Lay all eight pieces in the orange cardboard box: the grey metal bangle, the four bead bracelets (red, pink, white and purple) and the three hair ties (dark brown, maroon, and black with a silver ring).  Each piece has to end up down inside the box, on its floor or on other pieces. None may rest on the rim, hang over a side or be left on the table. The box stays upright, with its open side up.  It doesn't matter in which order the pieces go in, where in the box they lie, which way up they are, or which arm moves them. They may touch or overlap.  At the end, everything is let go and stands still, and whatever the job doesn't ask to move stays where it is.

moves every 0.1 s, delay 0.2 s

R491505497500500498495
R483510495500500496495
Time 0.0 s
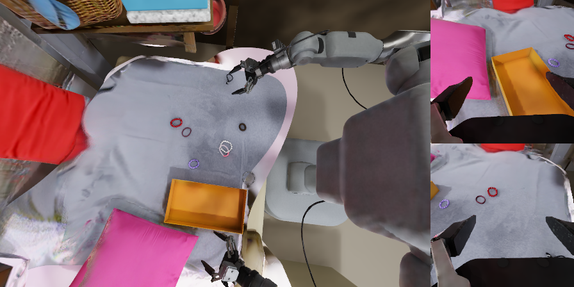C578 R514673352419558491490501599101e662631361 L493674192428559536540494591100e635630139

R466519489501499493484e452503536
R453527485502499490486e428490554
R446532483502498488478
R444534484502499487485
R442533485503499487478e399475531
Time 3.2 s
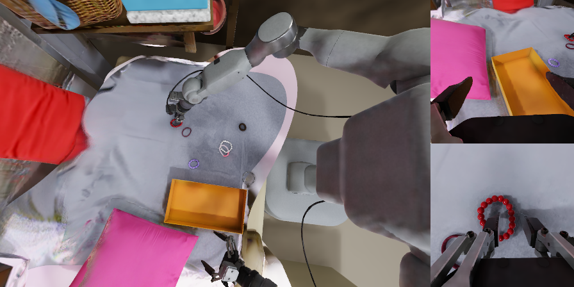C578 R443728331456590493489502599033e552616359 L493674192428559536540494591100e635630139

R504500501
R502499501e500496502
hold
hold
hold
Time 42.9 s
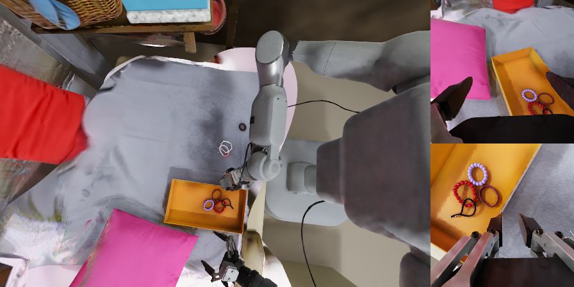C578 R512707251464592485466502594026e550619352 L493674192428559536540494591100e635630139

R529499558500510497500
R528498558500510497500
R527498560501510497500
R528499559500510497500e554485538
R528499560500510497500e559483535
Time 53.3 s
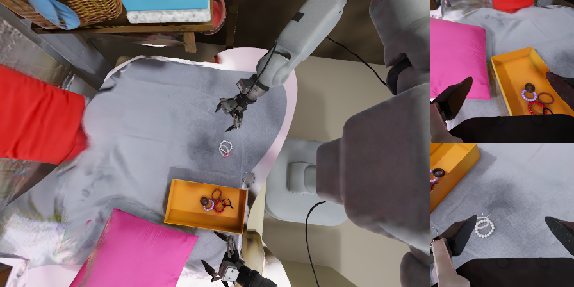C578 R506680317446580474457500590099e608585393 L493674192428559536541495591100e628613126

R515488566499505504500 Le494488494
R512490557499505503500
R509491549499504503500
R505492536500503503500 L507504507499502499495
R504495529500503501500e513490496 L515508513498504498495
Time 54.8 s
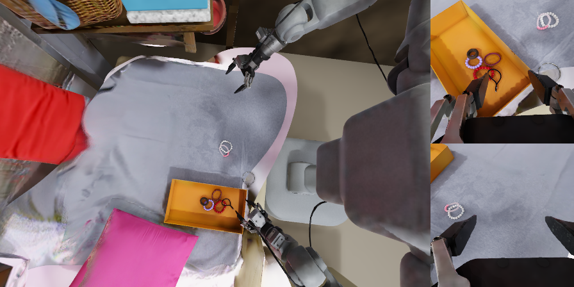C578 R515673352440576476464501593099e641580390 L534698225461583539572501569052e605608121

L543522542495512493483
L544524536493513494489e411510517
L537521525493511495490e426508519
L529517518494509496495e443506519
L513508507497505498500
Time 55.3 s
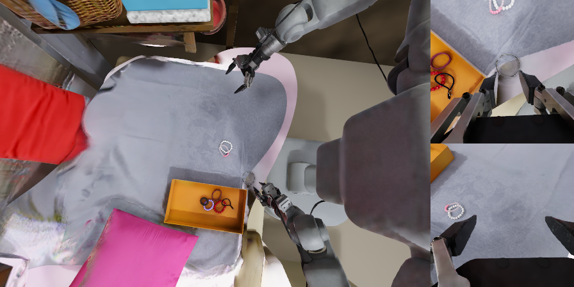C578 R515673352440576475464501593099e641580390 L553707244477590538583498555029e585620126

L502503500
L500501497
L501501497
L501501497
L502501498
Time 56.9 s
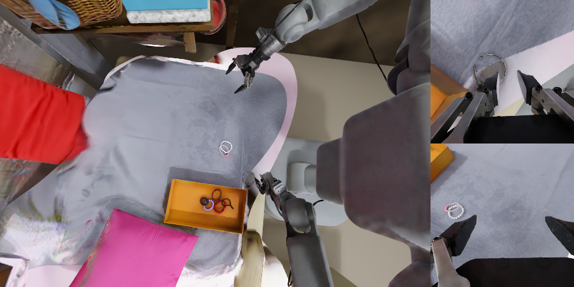C578 R515673352440576475464501593100e641580390 L553724252481591537585497552027e568628137

L496514504
L498506502e485496506
L499502502e482493506
L498502499499502501473
L499502499500501501473
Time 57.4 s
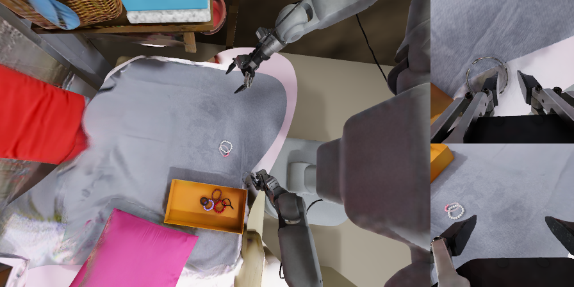C578 R515673352440576475464501593100e641580390 L552730254481591537585497552027e563631141

L499501500500500500484
L499501500
hold
hold
L500491500
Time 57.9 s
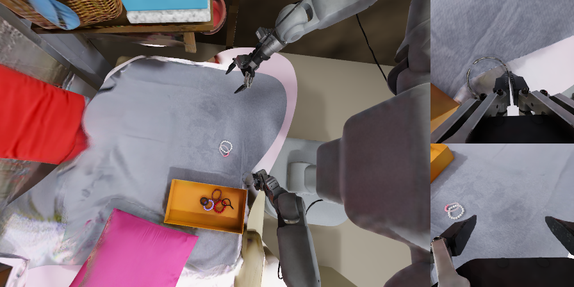C578 R515673352440576475464501593100e641580390 L551731254481591537586497551003e560629141

L500482500
L493462500
L486448499e488472489
L472451498e484466489
L465462494
L471476493
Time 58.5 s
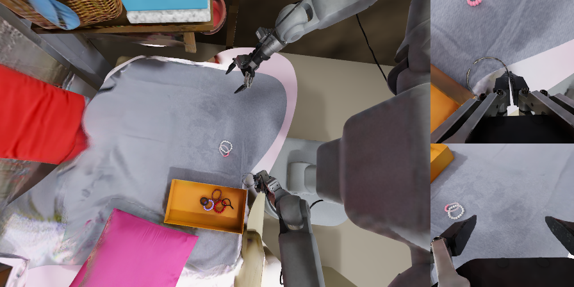C578 R515673352440576475464501593100e641580390 L547715252482591536586497551003e558622138

L480483497
L493492500e490487501
L496496501e490490502
L500498501
L501498502
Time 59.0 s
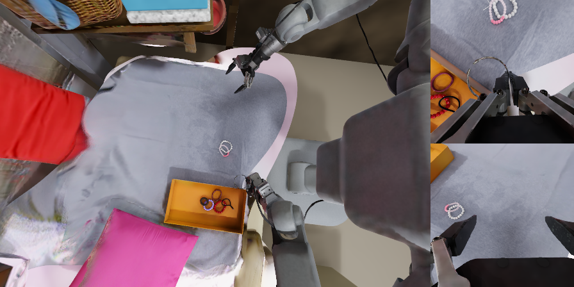C578 R515673352440576475464501593100e641580390 L538708250481591537586498551003e555613135

L501498502
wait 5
L490500497
L481500494500498500497
L457501486499494501497
L443501482500493501497e491480499
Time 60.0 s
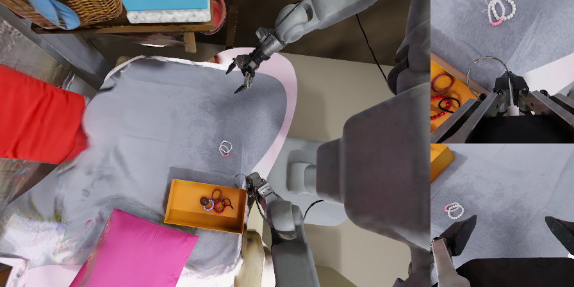C578 R515673352440576475464501593100e641580390 L535708249481591537585497552003e553610136

L430500478499492502497e489477500
L429500476498492501497
L429500477499491501497
L429500478500491502497
L431504478500492501497
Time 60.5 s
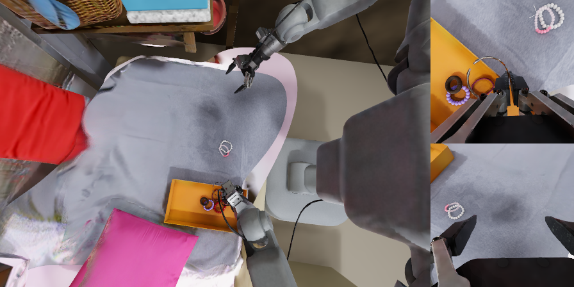C578 R515673352440576475464501593100e641580390 L505708240476591534578497563003e549604136

L432507478499492501497e482492513
L449523482499493501497e481498516
L467537487499496501497
L489544490
L497540494
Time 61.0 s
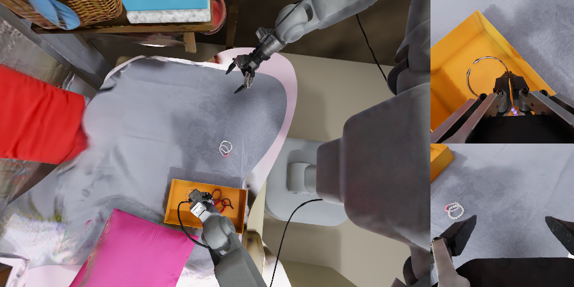C578 R515673352440576475464501593100e641580390 L478716233471590532571498571003e543603141

L501529496
L501520497
L500510498500499500523e495499505
L500504499500500500523e496496503
L499501498499500500518
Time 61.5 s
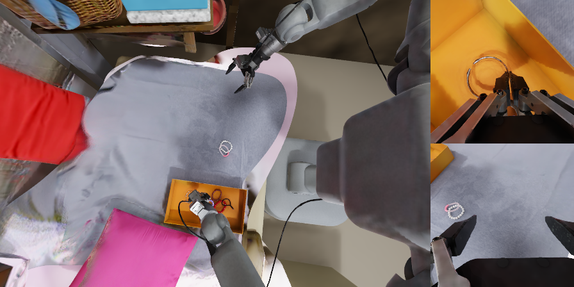C578 R515673352440576475464501593100e641580390 L478728232471591531570497572007e540608146

L499500499500500500505
hold
hold
hold
hold
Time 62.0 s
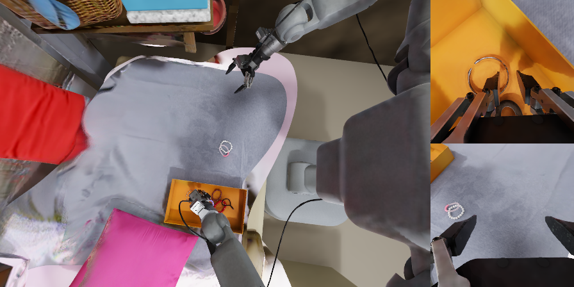C578 R515673352440576475464501593100e641580390 L478729232471591531570498571025e539607146

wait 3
L500490500
L500480500
L503460507
L508445514
L522454534501500501500
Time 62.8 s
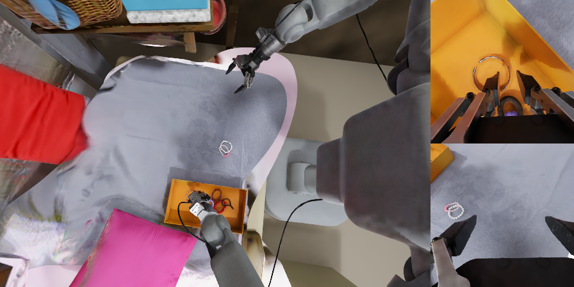C578 R515673352440576475464501593100e641580390 L478721231472591529569498572025e539605145

L535470548501499501500e489496510
L548488557e482505521
L547496556500501499500
L549500555500500499495
L549500556501500499495
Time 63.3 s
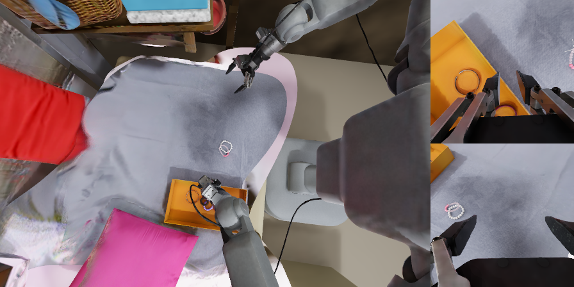C578 R515673352440576475464501593100e641580390 L493708251470591528567499574025e536604150

L548500556501499499495
L547501556
L542505551501500499500
L535509545
L518513528
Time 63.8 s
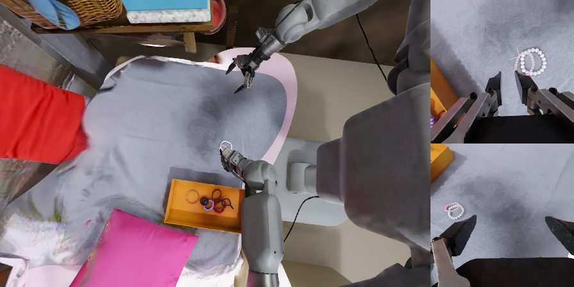C578 R515673352440576475464501593100e641580390 L515708279469591529566498576019e528616169

L507513516
L500509504
L502503502
hold
hold
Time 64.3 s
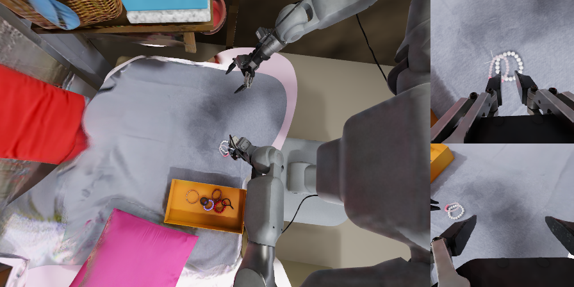C578 R515673352440576475464501593100e641580390 L519713287470591529565498576019e527623180

hold
L499506502500499500500
L497511503
L494522506
L491529508
L491529506
L492525504499498500500e508515508
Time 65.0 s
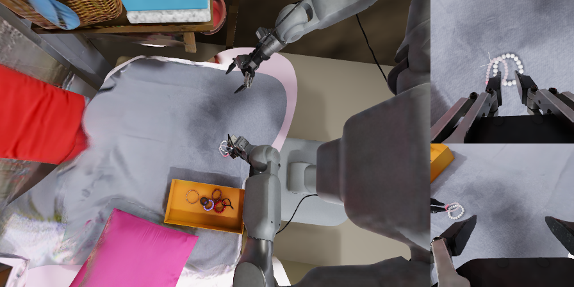C578 R515673352440576475464501593100e641580390 L517720290469591529565498576019e528626183

L494517503e507514505
L497512503
L497506502
L499503501
L501501501500500500481
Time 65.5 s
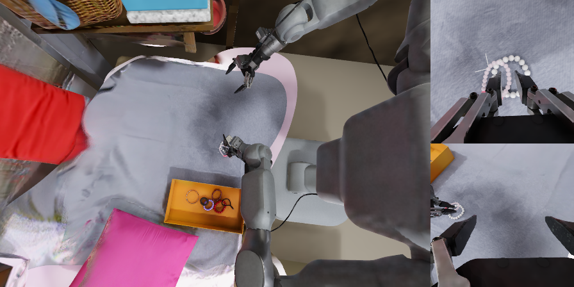C578 R515673352440576475464501593100e641580390 L514728292469591528564498577019e529631186

L501500501500501500481
L500500500500500500490
L500500500500500500493
L500500500500500500493
L500500500500500500493
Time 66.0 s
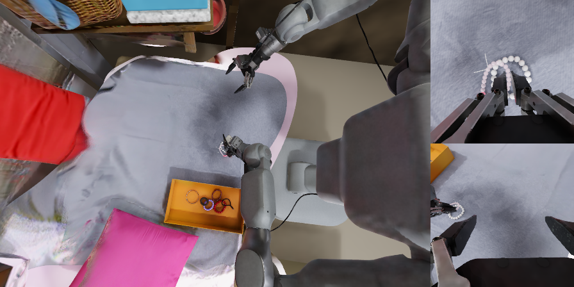C578 R515673352440576475464501593100e641580390 L514728292469591528564498577007e529630185

L500491500
L500482500
L495465497
L491453493
L481457485
L475468479e497477471
L479482480
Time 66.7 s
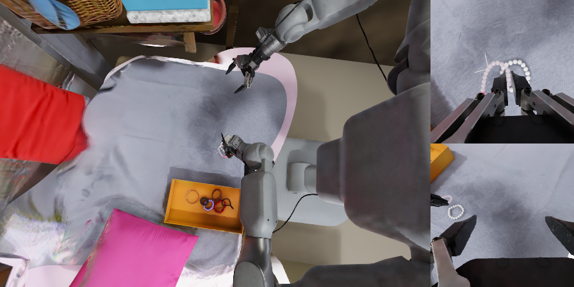C578 R515673352440576475464501593100e641580390 L511713288469591528564498577007e527624181

L487488489
L496494496
L499498499e497493499
Le497494501
hold
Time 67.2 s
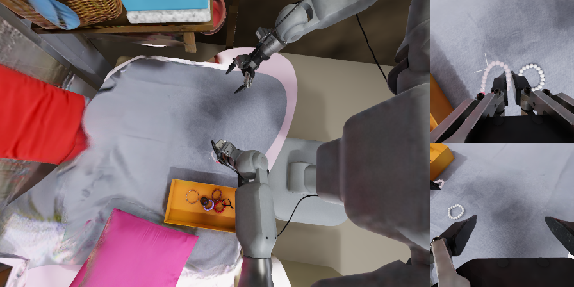C578 R515673352440576475464501593100e641580390 L505708282469591528563498577007e527618173

hold
hold
L494500494500502499493
L487500486
L467500468500503501493
L458500458500506501493e503467467
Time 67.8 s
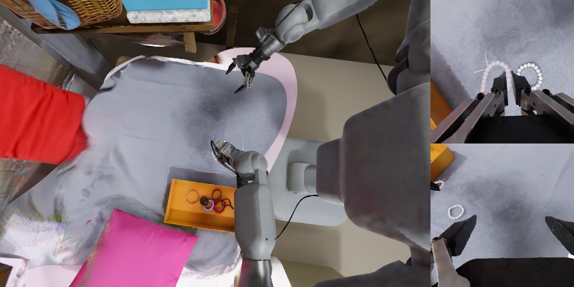C578 R515673352440576475464501593100e641580390 L503708280471591529565497576007e527614170

L448500447499505501493e504461467
L447500447499506501493
L446501445498506502493
L447501446498506501493
L448503447499506501493e501474490
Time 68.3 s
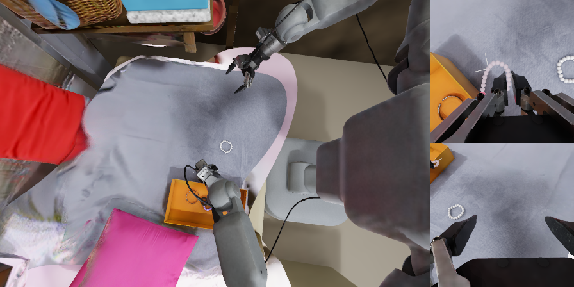C578 R515673352440576475464501593100e641580390 L481708258475591534576497565007e529601157

L447505446499505501493e498477496
L459520455498503501493
L469532468498501501493
L489540484
L496538492
